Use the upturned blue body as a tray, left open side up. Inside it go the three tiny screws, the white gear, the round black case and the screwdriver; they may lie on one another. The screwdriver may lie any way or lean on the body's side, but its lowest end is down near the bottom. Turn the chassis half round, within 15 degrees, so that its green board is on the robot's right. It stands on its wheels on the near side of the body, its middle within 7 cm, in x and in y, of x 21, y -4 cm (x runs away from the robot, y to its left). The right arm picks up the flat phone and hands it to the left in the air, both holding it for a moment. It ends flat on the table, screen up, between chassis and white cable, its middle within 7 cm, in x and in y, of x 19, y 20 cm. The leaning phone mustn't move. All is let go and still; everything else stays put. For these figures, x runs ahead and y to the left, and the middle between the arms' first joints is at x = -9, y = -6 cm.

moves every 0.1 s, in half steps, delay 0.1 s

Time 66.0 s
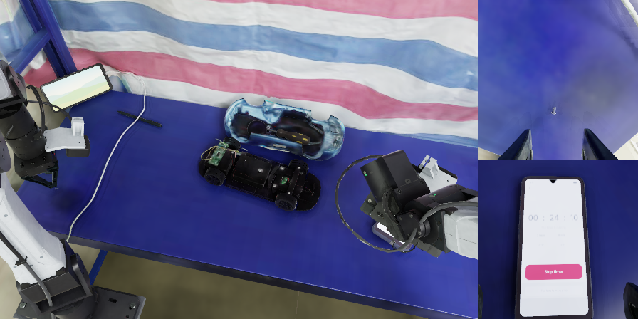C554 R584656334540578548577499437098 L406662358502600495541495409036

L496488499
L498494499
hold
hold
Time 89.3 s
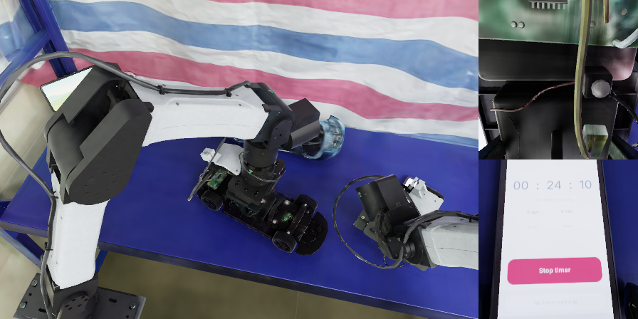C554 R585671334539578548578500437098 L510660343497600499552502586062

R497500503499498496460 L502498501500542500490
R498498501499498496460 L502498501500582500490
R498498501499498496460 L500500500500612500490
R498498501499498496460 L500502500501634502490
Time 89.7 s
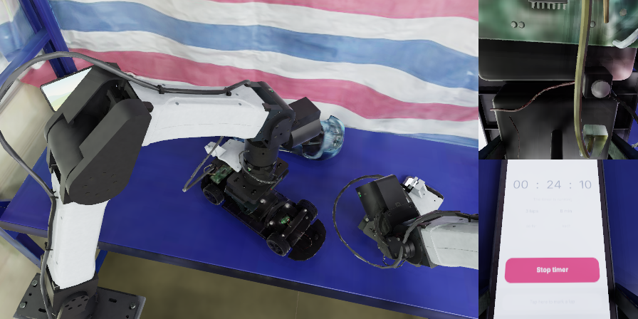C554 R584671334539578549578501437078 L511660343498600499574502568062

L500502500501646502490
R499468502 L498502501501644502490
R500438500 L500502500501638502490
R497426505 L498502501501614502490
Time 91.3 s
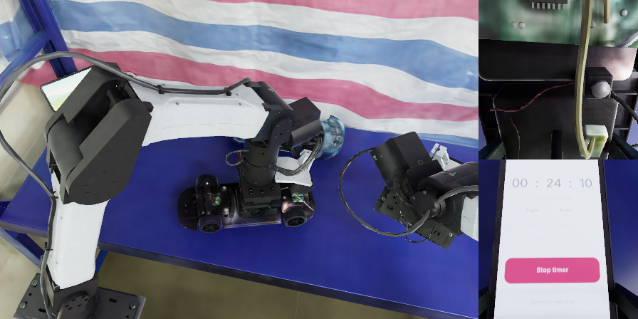C554 R584647331539583540578494438078 L511660343498600498496498400062

R501442527522500498490 L512504522501574502490
R505460519515502496490 L525506541501544502490
R504482509507502496490 L535514555501524502490
R503494505 L526536559496512509490
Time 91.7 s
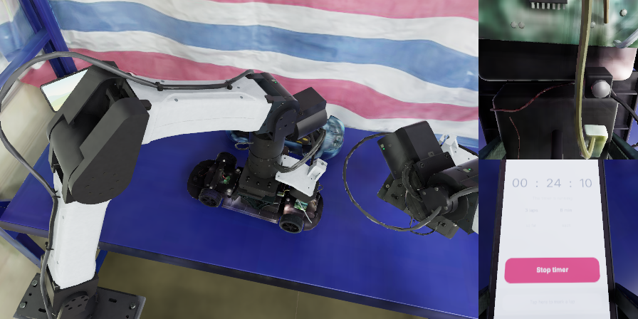C554 R584641334539579547578499437078 L518655348504600502467503406062

R501496504 L510560547493508514490
L505568534493506512490
L496574516493504512490
L494574508494502510490
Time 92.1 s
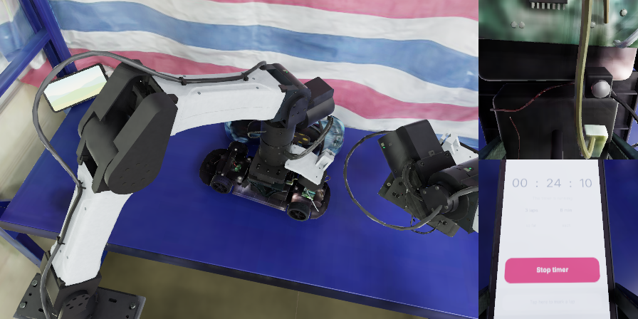C554 R585640334540578548578499437078 L520660354501600500464500407062

L491570504496502509490
L483570498493502512490
L473568493491502515490
L471566491490502517490
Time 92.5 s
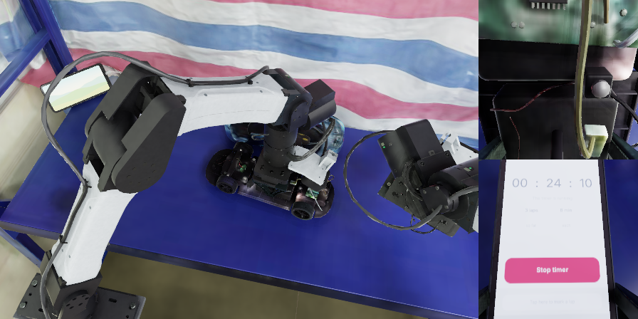C554 R585640334540578548578499437078 L523662356505600502464504407062

L471558491490500517490
L473556491491500515490
L473554493491500515519
L473554491491500515519
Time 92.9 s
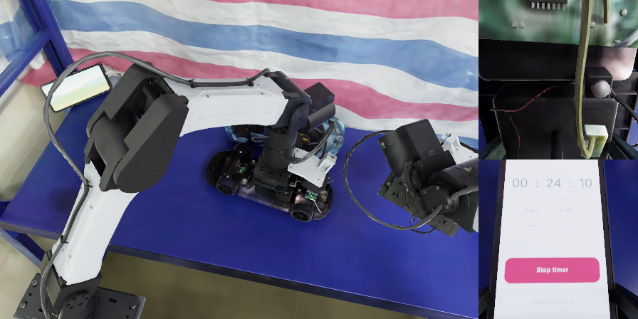C554 R585640334540578548578499437078 L522664356504600502464503407063

L476544494493500512517
L480534495494500510500
L489522497496500507500
L495510497
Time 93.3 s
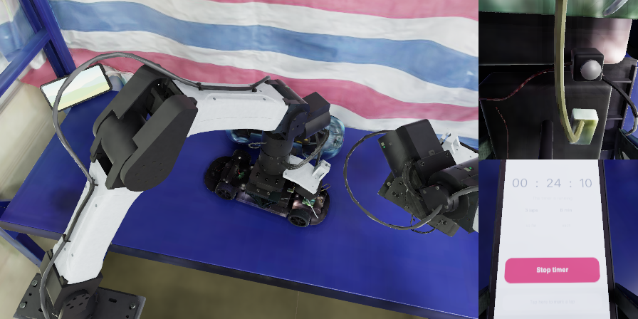C554 R585640334540578548578499437078 L519669355499600499464498407080

L498474499
L498444499
L505416503
L517426510504500493500
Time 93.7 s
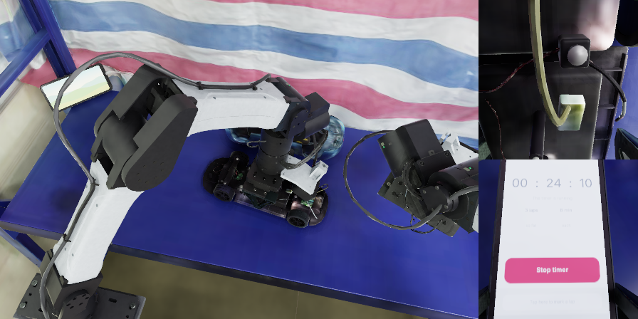C554 R585640334540578548578499437078 L517665354493600496464493407080

L517416510505500486500
L510402508504500484500
L508382508506498482500
L490384511501494465500
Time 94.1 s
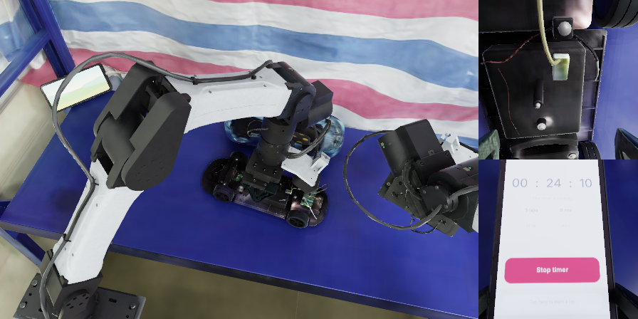C554 R585640334540578548578499437078 L515658354491599494465491407080

L469392508497492449500
L442408501491490442508
L434426492487492443508
L438438483485494444507
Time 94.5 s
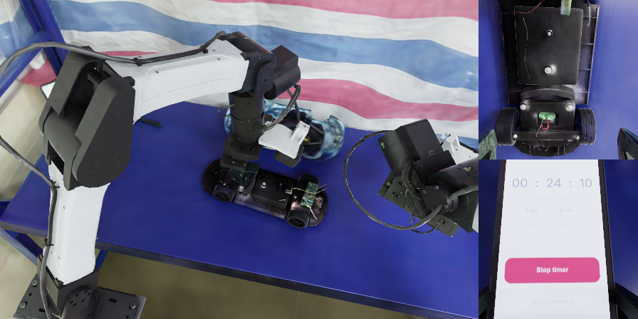C554 R585640334540578548578499437078 L505648357514599492472496404088

L443440480485496442500
L472446480490500455500
L479444483495502456500
L481448484497502455500
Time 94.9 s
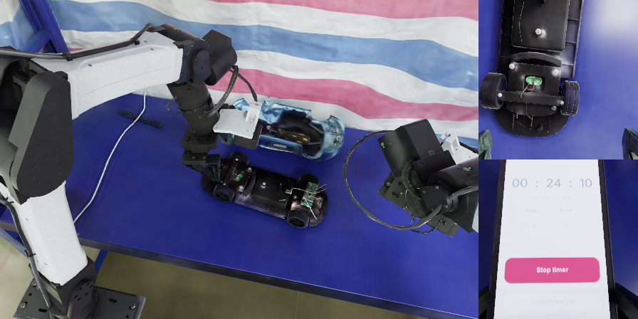C554 R584640334540578548578499437078 L495644357531594487477494403091

L473450484495500456500
L489450490501502465500
L497452488502504468508
L497456488503504470508
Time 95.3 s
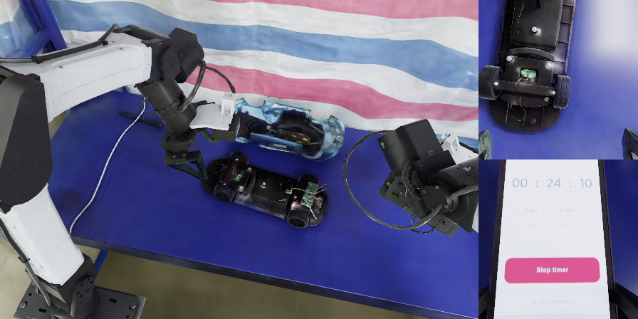C554 R584640334540578548578499437078 L490642356545588483478493403095

L492456492503502470500
L494458491503502472500
L495458489504502474500
L497460488504502476500
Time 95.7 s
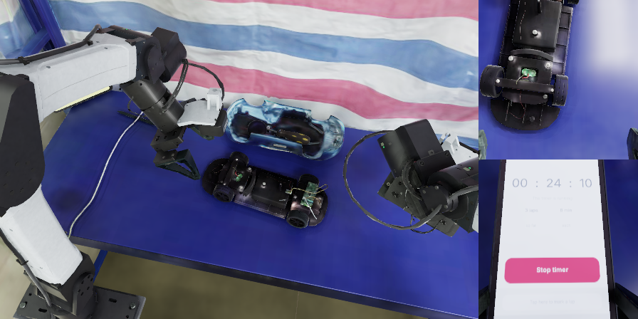C554 R584640334540578548578499437078 L486641356553583483479493402098

L495460489505500478500
L497460488503500479500
L501462489504502482500
L505464488504502484500
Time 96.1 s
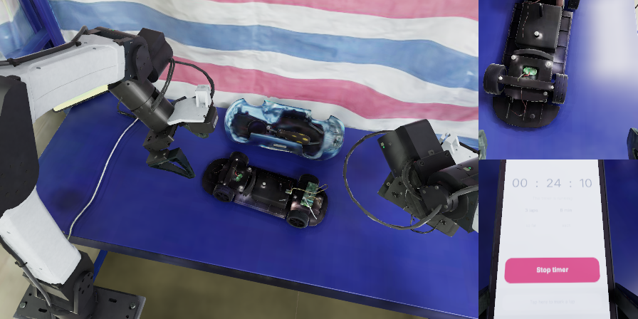C554 R584640334540578548578499437078 L484639357558580484480494402098

L509466487505502486500
L508468490505502488500
L508468490505502488500
L508468490503502489500
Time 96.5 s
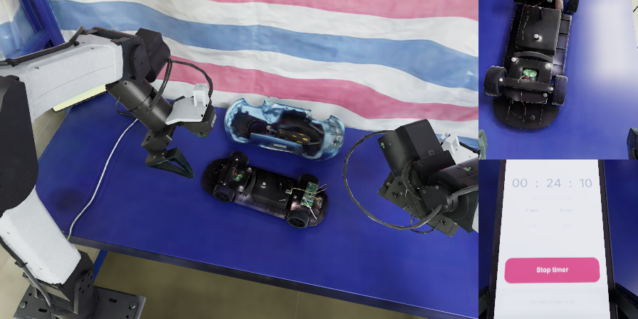C554 R584640334540578548578499437078 L484639356559579484479495402098

L506474492504500491500
L505484497502500493500
L501494498
hold
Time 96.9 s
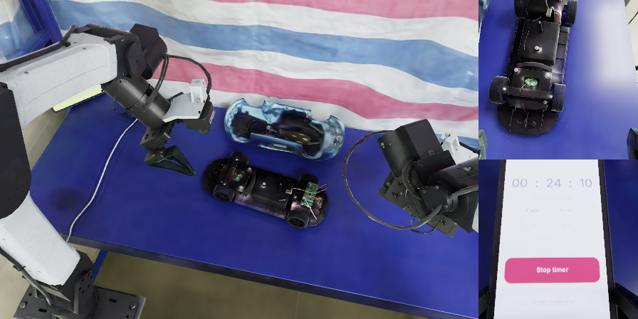C554 R584640334540578548578499437078 L485635355562577485479497402098

hold
hold
hold
R483500505500484500490
R467498509500466500490
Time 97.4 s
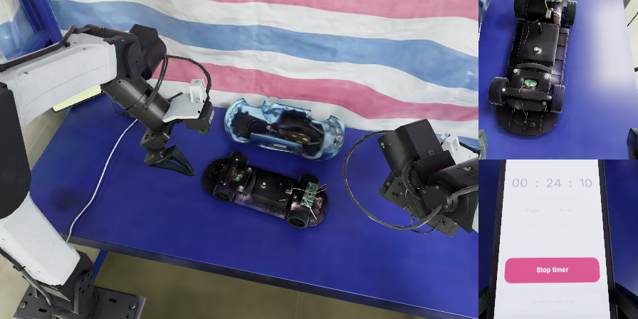C554 R584640335539578549578500438078 L485635355563576484479497402098

R454500508499452498490
R450502499495444497490
R450510492493442496490
R450518490490440494490
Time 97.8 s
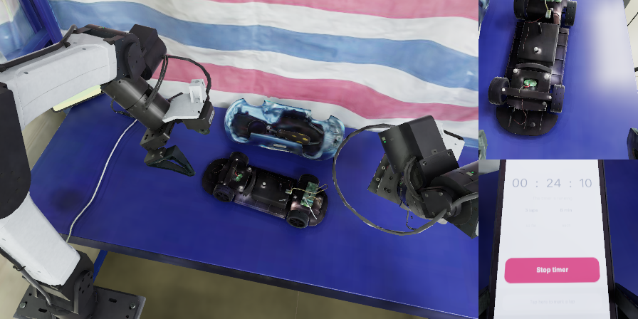C554 R577637340526576559591502458078 L485635355563576484479497402098

R448520491490438494490
R446518489491438496490
R444516490493436496490
R441516488493436498490
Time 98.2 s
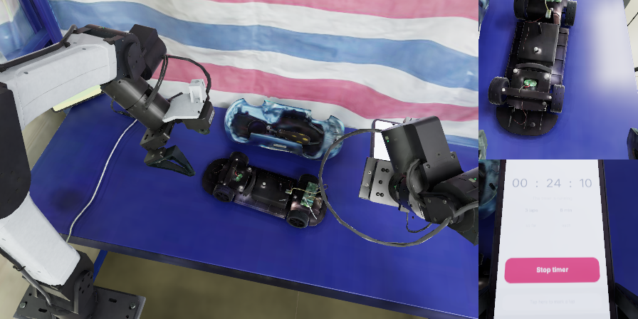C554 R569637342510577563599500484078 L485635355563576484479497402098

R441516488493436498490
R441516488494436500490
R439516489494434500490
R435516490494434500490
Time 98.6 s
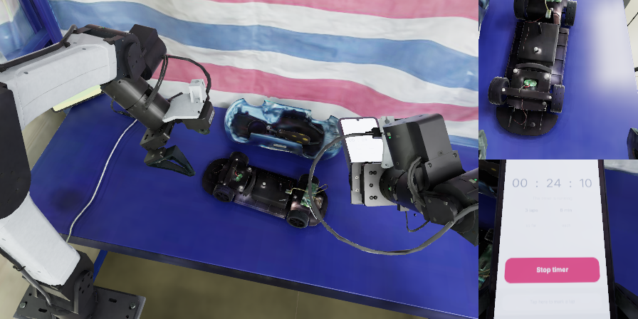C554 R560636343493577563599499513078 L485635355563576484479497402098

R436516494494434502490
R437512498494436502490
R436500502497436505490
R431490506500434506490
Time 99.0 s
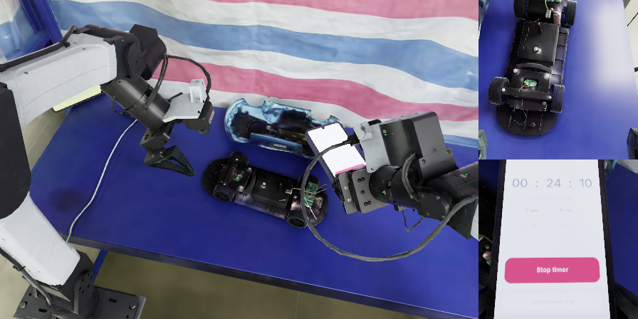C554 R553640343478580555591497541078 L485635355563576484479497402098

R431484506500434508490
R431484504500434508490
R432488499498434509490
R431490495498434509490
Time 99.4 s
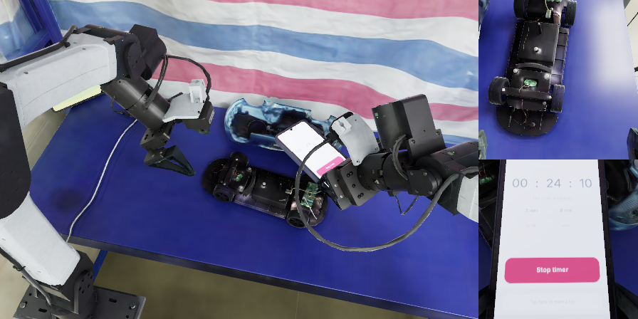C554 R544639346463581547576497565078 L485635355562576484479497402098

R433488495499432511490
R433486495499432513490
R448486491499450513490
R450486490499452513490
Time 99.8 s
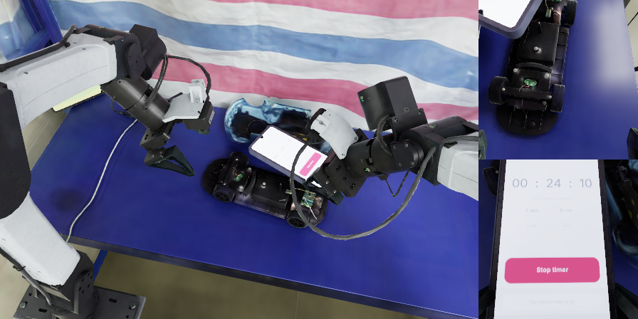C554 R537639348453581534556498583078 L485635355562577484479497402098

R453486487497456513490
R452486490497456513490
R461486485495466514490
R463486485496468516490
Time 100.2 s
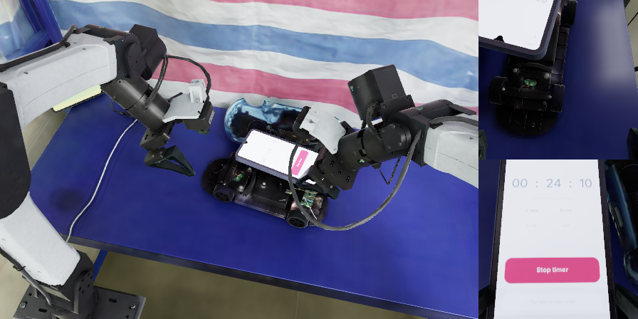C554 R533639349449582526542498591078 L485635355562577484479497402098

R463486485496470516490
R461488483495468514490
R461488483493468514490
R461488483493468514490
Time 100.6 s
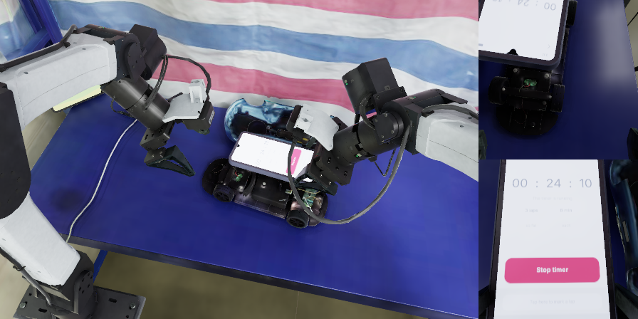C554 R530638349447582520532498595078 L485635355562577484479497402098

R465486484496474516490
R470488481496480516490
R474488478494484516490
R476488479492488517490
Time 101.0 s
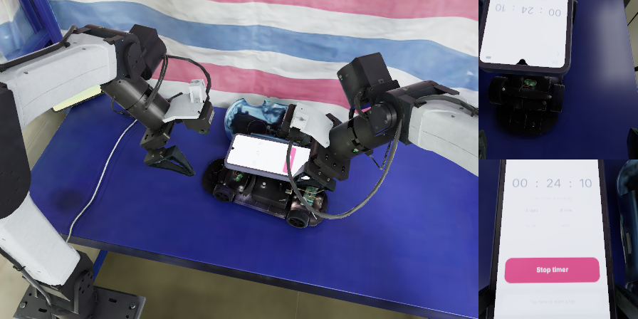C554 R529638350445582517526497596078 L485635355562577484479497402098

R476488479491488515490
R478488479491490515490
R478490481493490514490
R481492484495492512490
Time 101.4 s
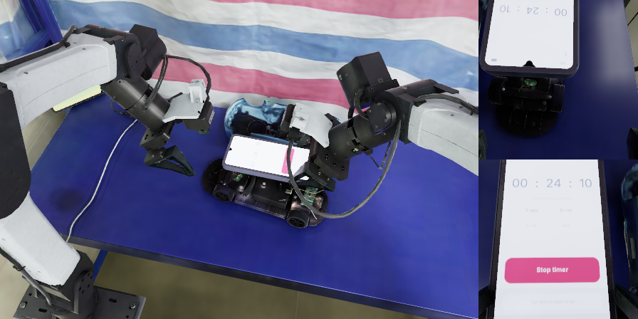C554 R528638349443581515524499597078 L485635355562577484479497402098

R486494487494494510490
R492498492495496505490
R497500495
hold
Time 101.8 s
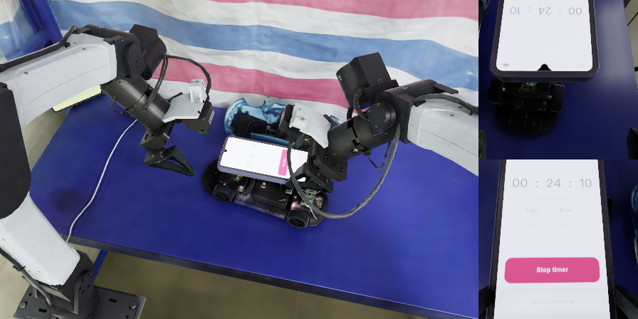C554 R526637347439579511521502598078 L485635355562577484479497402098

hold
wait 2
L531506500
L553510498500502500500
L567514497
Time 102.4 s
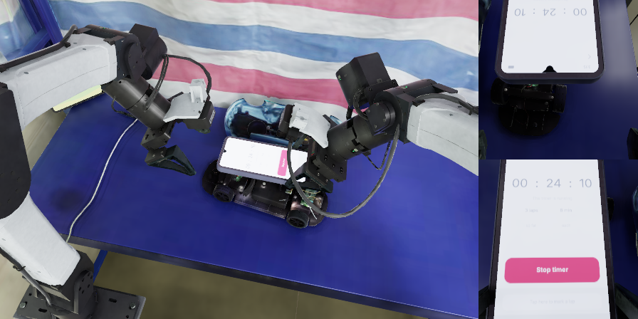C554 R526637347439578511521503598078 L488635356563576486478500402098

L548514494493500504500
L540516494491498504500
L538516496493498504500
L545514497495498503500
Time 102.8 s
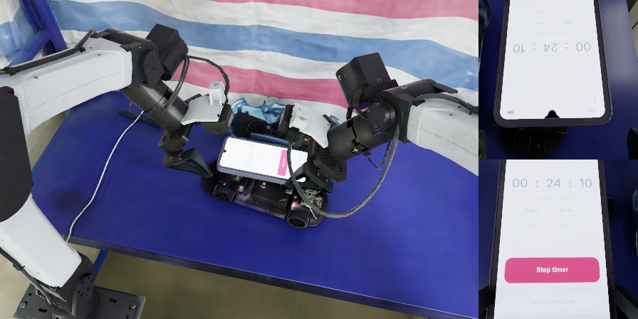C554 R526637347439578511521503598078 L494635354563577485477500403098

L539514498495498503500
L535516499493498504500
L531516500493498504500
L532514502
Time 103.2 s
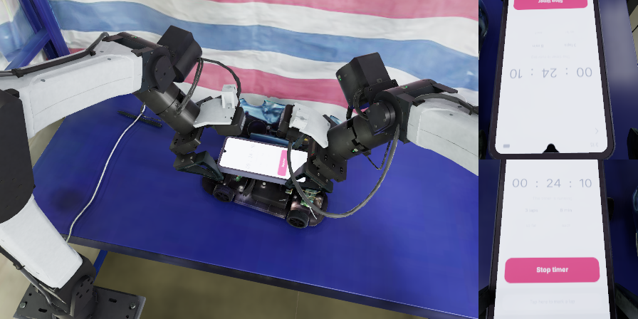C554 R526637347439578511521503598078 L498636353562577485478498402098

L532510504
L532508504
L528506505
L523506508
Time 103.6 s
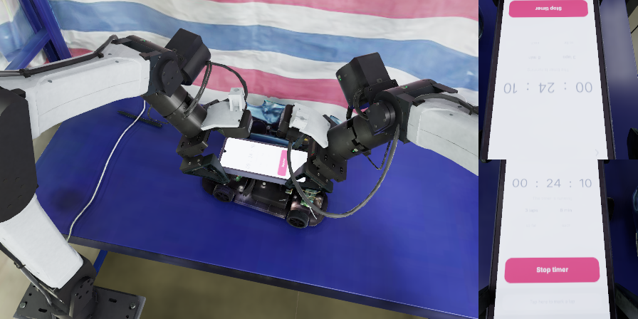C554 R526637347439578511521503598078 L501637352561577484478497402098

L519504510
L517504510
L517504510
L519504510
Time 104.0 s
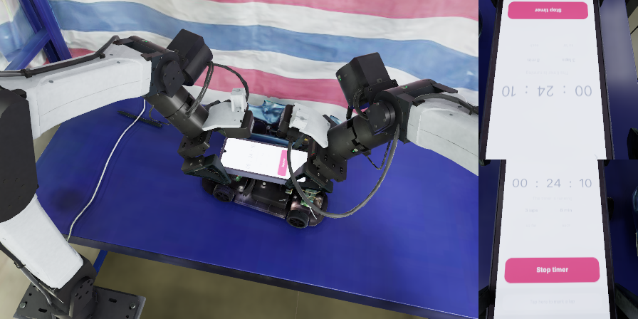C554 R526637347439578511521503598078 L501637352561577484479496402098

L515502509
L510498508
L505496505
L503498503
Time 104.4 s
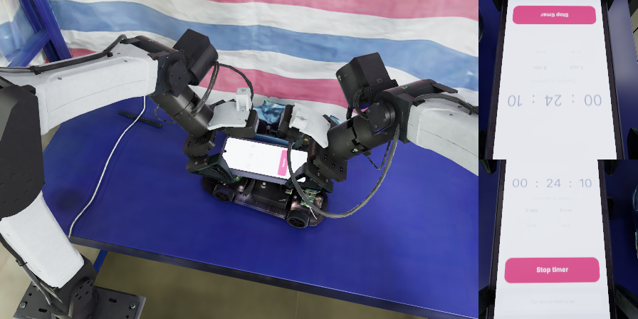C554 R526637347439579511521503598078 L503637353561577484479496402098

hold
hold
L500502500502500499460
L500500500502500499460
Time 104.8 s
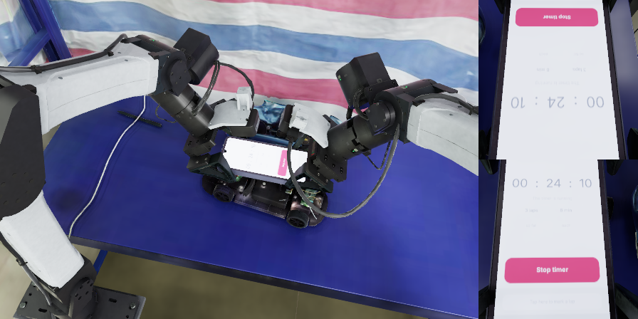C554 R526637348439579511521502598078 L503637353561577484478496402088

L499502498500500500460
L498502499500500500460
L498502499500500500460
hold
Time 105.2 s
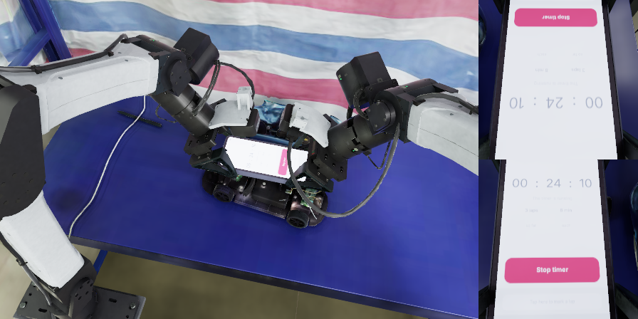C554 R526637348439579512522502598078 L503637353561577484478497402078

hold
hold
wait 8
R498500499501500502521
R498500499501500502521
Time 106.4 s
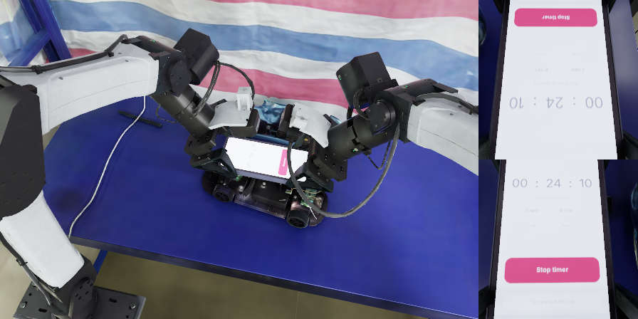C554 R526637348439579512521502598080 L503638353562577484478497402079

R499500498500500500518
R504504501 L504490499
R505504505 L508488498498502494490
R507504504 L508488498498502494490
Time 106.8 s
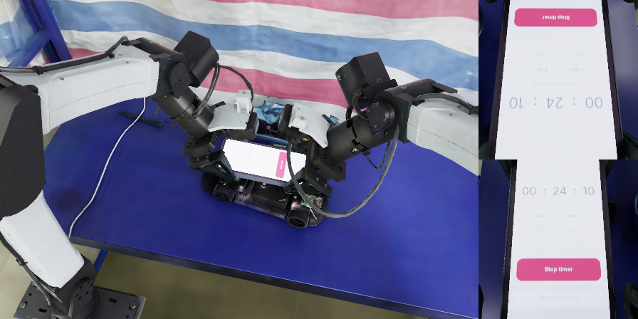C554 R525636347438578510520503598098 L502639353560579485479497402079

R532492498 L508488498498502494490
R560482493 L506488498
R581470485 L506490498
R568468492506502500500 L504490501
R565472489507506502500 L492494502501490498490
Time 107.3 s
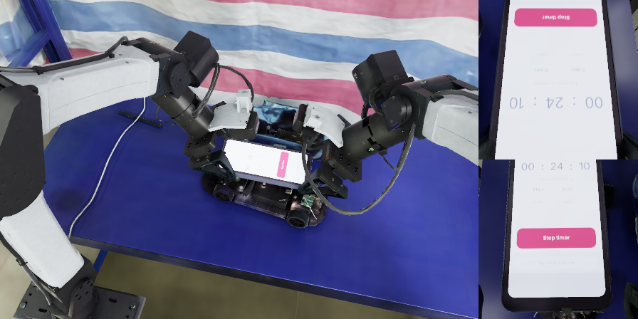C554 R534633346440579511522503597098 L503638353561578483479496402079

R572478481502510501500 L480498503502480499490
R589484475498516501500 L471504499502472499490
R567490478498512501500 L468506498501476502490
R566496477498516501500 L463512501499472504490
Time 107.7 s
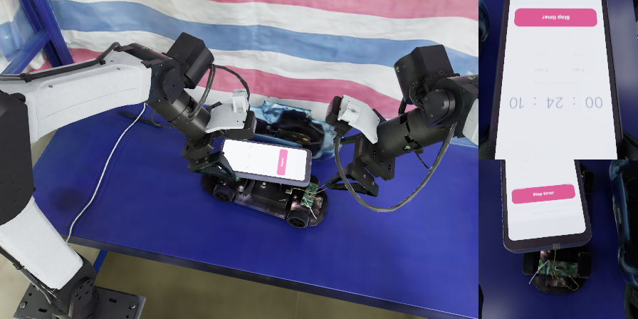C554 R546629345441578518530500595098 L501638352564576489486497401079

R572500473496522501500 L460516504499468504490
R587500471496530501500 L453518502500464506490
R562500476497522503500 L462514504500470506490
R562502476494522502500 L462514506500470506490
